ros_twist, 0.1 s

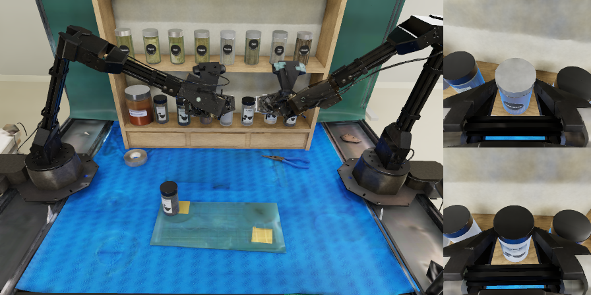R 211 -172 169, 88 9 -46, 9 -100 -3, 41. L 209 46 164, 88 17 -45, 19 -98 1, 41. Camera -621 5 603, 81 -1 -59, 0 -100 2

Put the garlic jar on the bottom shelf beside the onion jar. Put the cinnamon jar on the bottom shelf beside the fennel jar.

right_twist: {linear: {x: 0.022, y: 0.004, z: -0.017}, angular: {x: -0.02, y: -0.01, z: 0.01}}
right_gripper: {position: 0.030}
left_twist: {linear: {x: 0.019, y: 0.006, z: -0.016}, angular: {x: 0.00, y: 0.00, z: 0.00}}
left_gripper: {position: 0.031}
